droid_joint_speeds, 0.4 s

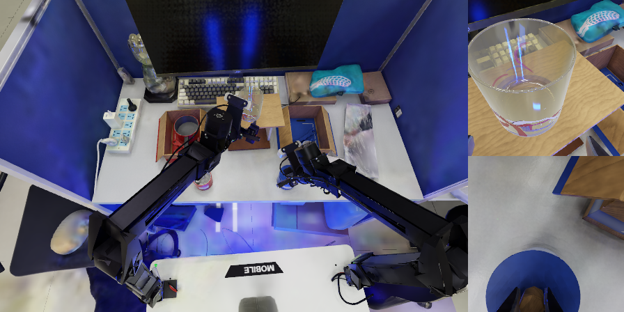R joints 26 86 53 -28 1 1, 324 -156 79, 41 18 -89, 41 -91 0, 17. L joints -35 103 81 -3 -2 0, 460 0 231, 75 -49 -44, -55 -84 1, 76. Camera 36 48 833, 44 -2 -90, -7 -100 -2

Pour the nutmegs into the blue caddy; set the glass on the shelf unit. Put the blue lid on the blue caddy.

[0.00, 0.02, -0.03, 0.06, 0.00, 0.00, 0.99, 0.22, -0.56, -0.54, -0.47, 0.06, -0.07, 0.59]
